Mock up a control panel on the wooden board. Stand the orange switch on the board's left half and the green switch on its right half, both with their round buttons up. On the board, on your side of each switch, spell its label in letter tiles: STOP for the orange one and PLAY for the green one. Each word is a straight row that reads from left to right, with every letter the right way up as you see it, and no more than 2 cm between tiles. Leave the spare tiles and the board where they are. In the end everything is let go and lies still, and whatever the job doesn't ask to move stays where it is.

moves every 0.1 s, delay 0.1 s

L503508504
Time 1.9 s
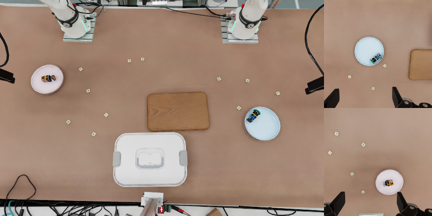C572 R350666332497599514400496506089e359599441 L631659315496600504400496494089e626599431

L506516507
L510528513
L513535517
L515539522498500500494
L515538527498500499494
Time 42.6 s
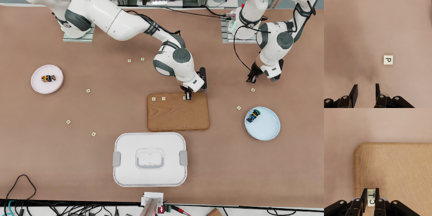C572 R535756349520597490499490400017e422660414 L622760376500600500462500408034e621598435

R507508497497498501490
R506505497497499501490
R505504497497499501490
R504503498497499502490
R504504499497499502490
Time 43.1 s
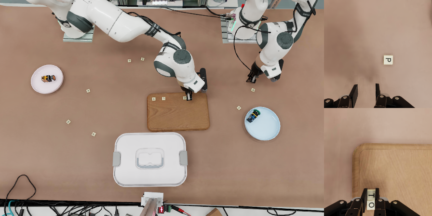C572 R535758349520597490500490401017e422663414 L622760376500600500462500408034e621598435

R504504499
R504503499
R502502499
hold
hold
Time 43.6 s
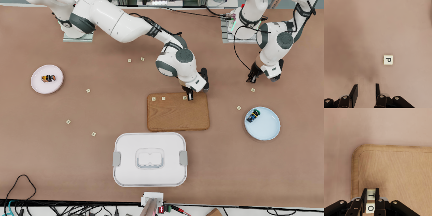C572 R537759349519597488502487401017e423666415 L622760376500600500462500408034e621598435

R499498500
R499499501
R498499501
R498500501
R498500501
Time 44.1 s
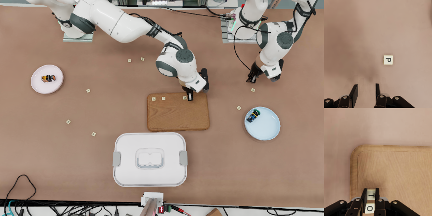C572 R537759348519597488501487401017e424666415 L622760376500600500462500408034e621598435

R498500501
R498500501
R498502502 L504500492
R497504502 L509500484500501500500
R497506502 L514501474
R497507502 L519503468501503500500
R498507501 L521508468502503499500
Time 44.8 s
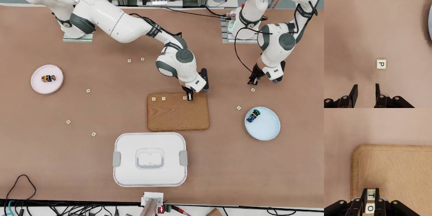C572 R536760349518598488501487401017e424666415 L624759369500600498462498408034e622599433

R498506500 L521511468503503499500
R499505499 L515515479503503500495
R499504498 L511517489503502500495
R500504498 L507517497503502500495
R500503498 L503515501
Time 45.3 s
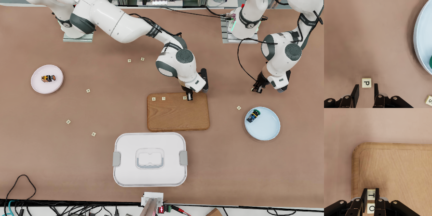C572 R536760349518598488501488401017e424666415 L628762361500600499460499408029e622601426

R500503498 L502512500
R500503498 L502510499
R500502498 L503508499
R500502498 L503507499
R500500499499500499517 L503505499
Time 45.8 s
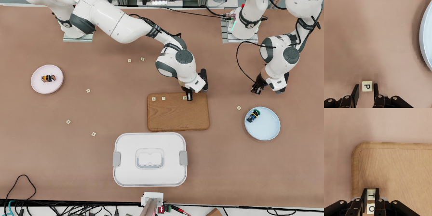C572 R536761349518598488501488401017e423666415 L628765362500600501460501408029e622603422

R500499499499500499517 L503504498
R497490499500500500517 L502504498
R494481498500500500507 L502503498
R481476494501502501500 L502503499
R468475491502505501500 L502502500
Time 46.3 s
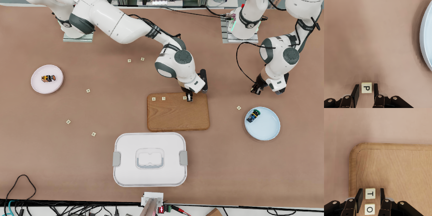C572 R536760348520597487501487401034e422665414 L628766362500600500459500409029e622604421

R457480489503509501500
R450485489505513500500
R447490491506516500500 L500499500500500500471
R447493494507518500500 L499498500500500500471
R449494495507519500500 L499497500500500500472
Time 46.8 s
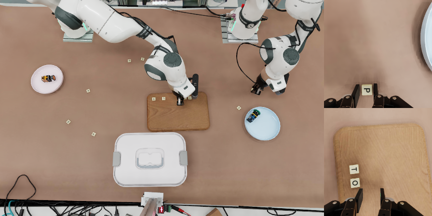C572 R522756340518597486487489402034e415653410 L629767361500600500459501409022e622604420

R450494496507520500500 L499497500500500500483
R452493495507520500500 L499487500500500500483
R452493494507521499500 L498478501500500500483
R453493493507521499500 L488468500
R453493493507521499500 L479460501500498500490
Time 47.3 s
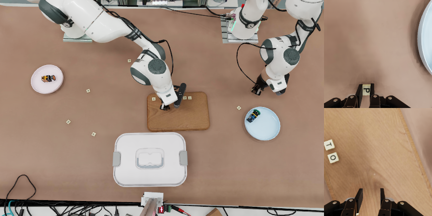C572 R504756335515598488463495407034e407643408 L629766360500600500459500409017e622604422

R454493493506521499500 L468460501501497500490
R455492492506521499500 L461464502501495499490
R456492492506521499500 L457473504501495499490
R456492492506521498500 L456480504501494499490
R457492492505521498500 L455487503501494499490
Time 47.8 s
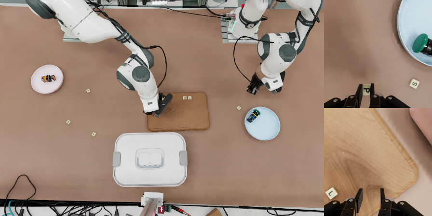C572 R486756329511599490440499420034e401637407 L616756358499600499462499407017e620600430

R457492492505521498500 L455490502502494498490
R457492492505521499500 L456491500502493498490
R458492491505521499500 L456493499502493498490
R458492491505521499500 L457495498501493498490
R459492491505521499500 L458497498502494498490
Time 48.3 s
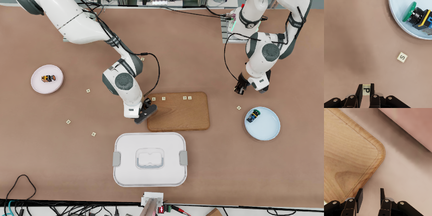C572 R469756323509599492421502439034e395632407 L598754357498600499469498405017e615600431

R459492491505521499500 L458499497502494497490
R459492491505521499500 L458501496502494497490
R460492491505521499500 L457501495502493497490
R460492492505521499500 L457502495502493497490
R460491492505521499500 L457502495502493497490
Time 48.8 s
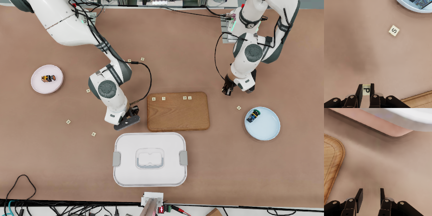C572 R452756316507600493407504462034e390630406 L581753356498600499476498403017e611601429

R460491493505521499500 L458501494502494497490
R460491493505521499500 L458501494501494497490
R460491493505521499500 L459501493501494496490
R461491493505521500500 L459501494501493496490
R461491492505521500500 L458501493501493496490
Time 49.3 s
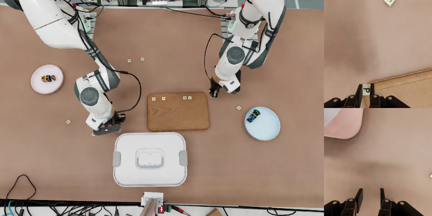C572 R434756310504600494401504488034e386628405 L563753354497600499483499401017e605604426

R462491492505521500500 L458501493501493496490
R463491491505521499500 L458501492501493496490
R463492490505520499500 L459501492501493496490
R464493489505520499500 L459501491501494496490
R467497488504520499500 L459503491500494496490
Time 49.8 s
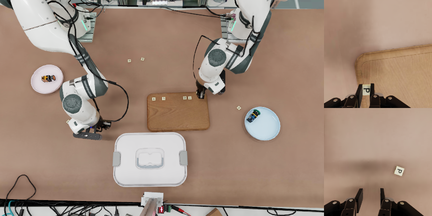C572 R416756305501600496401501515034e382628404 L545753352497600500491500400017e598608423

R471500488504519499500 L460504490500493496490
R477502488503517499500 L463505491500493495490
R487503490503513498500 L474504492500495495490
R496506491503509498500 L480505492500496495490
R502507492503507498500 L485505492499496495490
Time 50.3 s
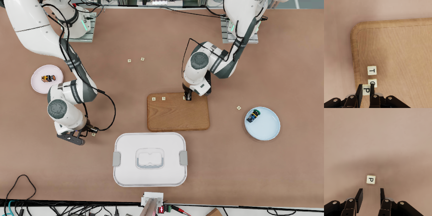C572 R402757302499600497407500536034e379628403 L529755351497600501497501400017e591613419

R505507492503505498500 L488505492499496495490
R506506492502504498500 L490504493499496495490
R507505492502503498500 L493503494499497495490
R507504492502503498500 L495502494499497495490
R507502492502503497500 L499501494499498495490
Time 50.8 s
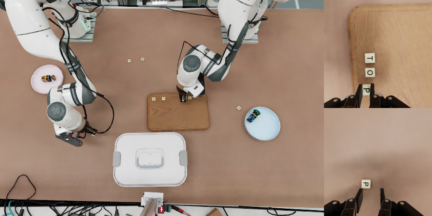C572 R400760302498600498409499540034e379630401 L522757350496600502500502400017e587616417

R508501492502502497500 L501502494498498495490
R509499492502501497500 L502504495498498495490
R509498493 L503506495498498495490
R510498493 L503504495498498495490
R510498494 L504502494498498496490
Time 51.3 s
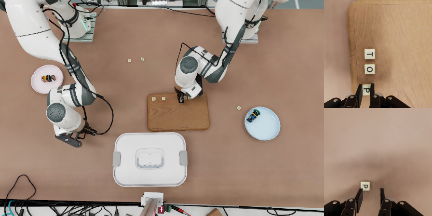C572 R400761301499600499409499542034e379631401 L521759350497600502501502400017e585618416

R509499494 L505499493498498496490
R507500495 L506498494498499496490
R504500497 L506497494498499496490
R502500499 L506497494498499496490
R501500501 L506498495498499496490
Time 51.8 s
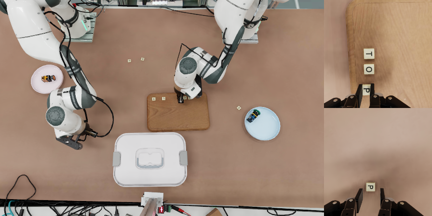C572 R402761299501600500410501543034e379633400 L520760350498600502501502400017e585619415

R500499502 L504498497499499497490
R500499502 L502499500
R499499502
R499499502
R498499502
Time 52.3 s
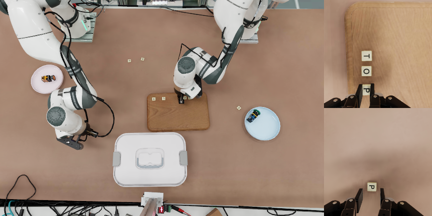C572 R402761299501600500409501542034e380633400 L521759349500600500502500400017e584619416

R498499502
R498499502
R498499502
R499499502
R499499502
R500499502
R500499502
R500502500500501501500 L502502500
R501506498 L503504499
R501509498499502500495 L503506499
R501513497499502500495 L503508500
R500515497 L502508500
R501516495 L501507499
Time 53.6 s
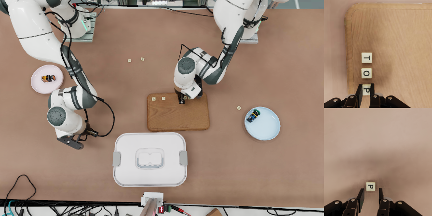C572 R402762300501600501409500542029e380633400 L522760349501600501502501400017e584619416

R501515494 L500505498
R502514493 L499504498
R502512492 L499503497
R502510492 L499502497
R502509492 L499502497
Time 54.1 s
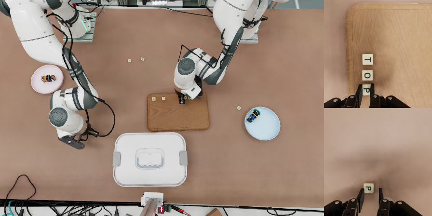C572 R402765301500600502409500542029e380635399 L523762349501600501502501400017e584620415

R502508491 L499502498
R502507491 L500502499
R502506491
R502506491 L501500500500500500517
R502506491 L501500500500500500517
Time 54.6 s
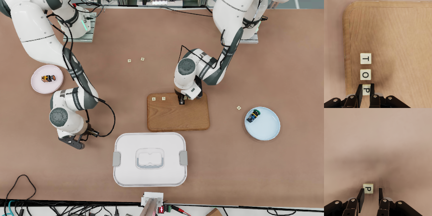C572 R402765301500600501409500542029e380635399 L522762348501600500502500400017e584620415

R502506493 L502491500500501500517
R502505494 L504482500500501500509
R502502495 L517476498500502500500
R502500496 L529471497500504500500
R502498497500500500471 L542473498501508500500
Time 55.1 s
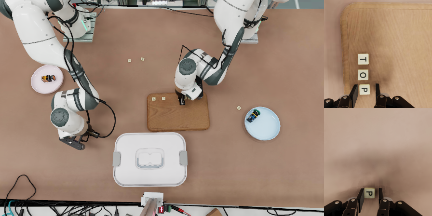C572 R402767299500600500410501543029e381636398 L523760347500600500502500400034e585619415

R501497499501500500471 L551476501501510499500
R500497501501500500473 L554481503502513499500
R500497502501500500483 L552485505501514499500
R503488505502499500483 L551488505501516500500
R507478507502498500483 L549489505501516500500
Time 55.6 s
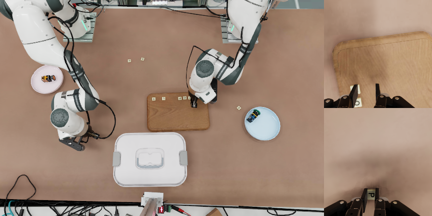C572 R402767298501600498410501543017e381636398 L540756342501600500488500401034e593614416

R509471510502497500490 L547490505501516501500
R519467517502492501490 L546490504500516501500
R526467523502487501490 L545490504500516501500
R530469528502483501490 L544490504500516501500
R531477532502478502490 L543490504500516501500
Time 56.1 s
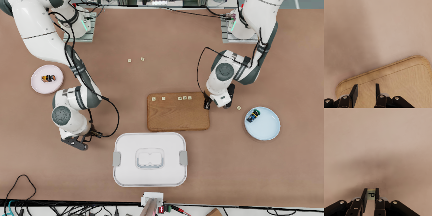C572 R410759298502600498408503538017e382634400 L559756339501600500468501405034e601611416

R530483535502475503490 L543490504500516501500
R529489537502473503490 L543490503500516501500
R529492537502472503490 L543490503500516501500
R529493536502472503490 L543490503500516501500
R529493534502472503490 L543490503500515501500
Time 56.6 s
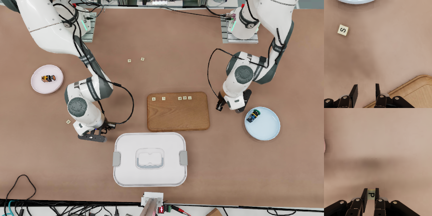C572 R426755305503600498401503512017e386631403 L576756336501600500450501414034e607609415

R529493533501472503490 L543491502500515501500
R529493533501472503490 L542492502500516501500
R529493533501472503490 L541495502500516501500
R529493533501471503490 L540498502500516501500
R529493532501471503490 L533502503500514501500
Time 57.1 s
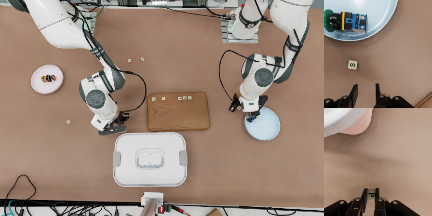C572 R442755313503600499402503481017e390631405 L594756334501600501434501425034e614608415

R529493531501471503490 L526506503500512501500
R529494530501472503490 L514509504500509501500
R529494528500472503490 L506512504500506501500
R530495526500472503490 L499510503500504501500
R531495525500471504490 L497507503
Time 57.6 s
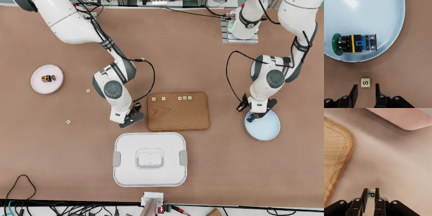C572 R458755323503600500413503451017e394631407 L604759333501600500425501434034e617609413

R532496523500471504490 L496503503
R533497521500471503490 L497500502
R534498520500472503490 L497499502
R534500519500472503490 L498499502
R535500518500472503490 L498499502
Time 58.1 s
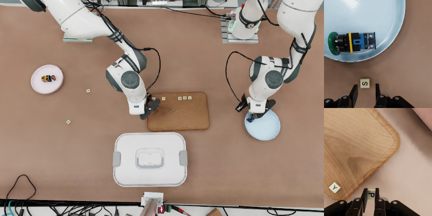C572 R472754332503600500433502426017e398632409 L604761333501600500424501435034e617609412

R536500518500471503490 L499499502
R536499517500471503490
R536499517499472503490
R537500516499472502490
R537501516499472502490
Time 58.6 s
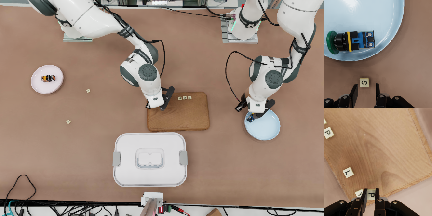C572 R488754340502600501459502409017e404636409 L603761334500600500424500435034e618609412

R524501510500479503490
R521502508500481503490 L500498500
R518503506499482503490 L500498500
R518503506499482502490 L500498500
R514502505499485502490 L500498500
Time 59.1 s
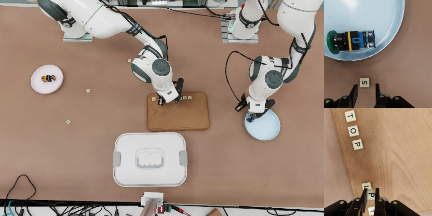C572 R499755345502600501482501402017e409642410 L603761334500600500424500435034e618609412

R511503505499487502490 L500498500
R508503503499488503490 L500498500
R506503503499489503490 L500498500
R506502502500489503490
R504501501500491502490
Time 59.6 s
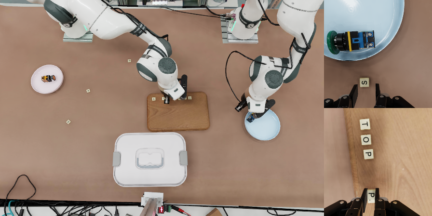C572 R504757348502600501493501400017e411646410 L603760334500600500424500435034e618609412

R503502500499492502490
R501504499499493502490
R500506500499493502490
R500504500499494502490
R500501499499494502490
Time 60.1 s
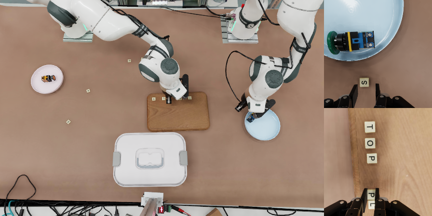C572 R506760348502600501497501400017e413648410 L603760334500600500424500435034e618609413

R499498498499495502490
R499497498499495502490
R498497498499495502490
R497497499499495502490
R498497500500497502490
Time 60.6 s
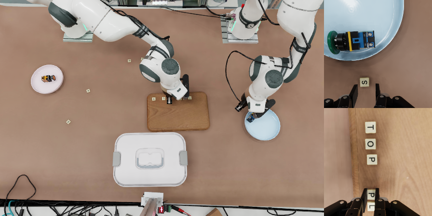C572 R506760348501600501500501400017e413649410 L603760334500600500424500435034e618609413

R498498500
hold
hold
hold
hold
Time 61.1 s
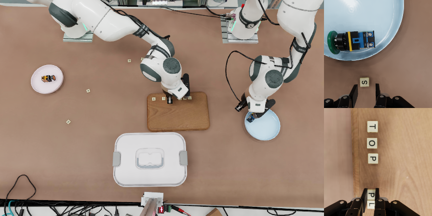C572 R506760348499600501502501400017e413649410 L603760334500600500424500435034e618609413

hold
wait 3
R501502500 L504503501
R501505500 L507507502
R501506500 L507510502500500500495
R501508500 L506513500500500500495
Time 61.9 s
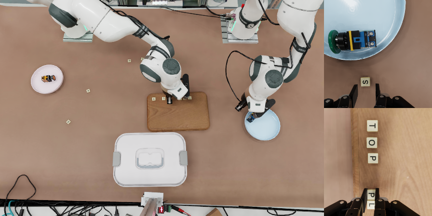C572 R506760348499600501502501400017e413650409 L604761335500600501424501435034e618609413

R501507499 L505514498499500500495
R502506499 L503516495
R502504498 L503517494
R503502498 L503518493
R503501498 L503517492
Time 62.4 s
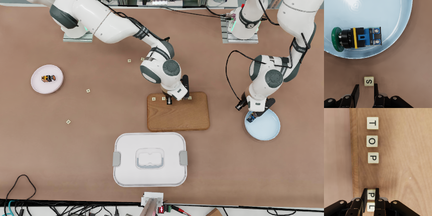C572 R505762348499600502502502400017e413651409 L604762336500600502424501435029e618609412

R503500499 L503516492
R502501499 L503514492
R502501500 L503513491
R502501500 L503512491
R502501500 L503511491
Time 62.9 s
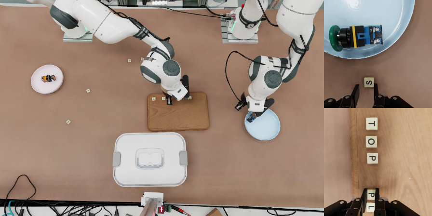C572 R506762348499600502502502400017e413651409 L604764337500600502424501435029e618610411

R501500499499500499517 L503511491
R500500499499500499517 L503511491
R497491499499501500517 L503511492
R494483500500501500508 L502508494
R481477502500509501500 L500504494
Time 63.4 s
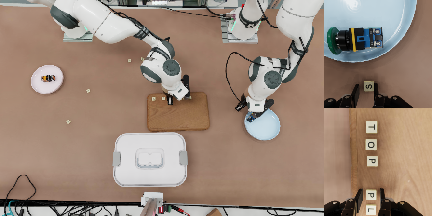C572 R507762348501600501502501400034e413650409 L605766335500600500424500435029e618611410

R468473504500518501500 L499501495
R454476508501525501500 L499498498500501500471
R445480513501529501500 L499498500500501500471
R440485517502530500500 L500497502500500500472
R439488520503531500500 L500496503501500500483
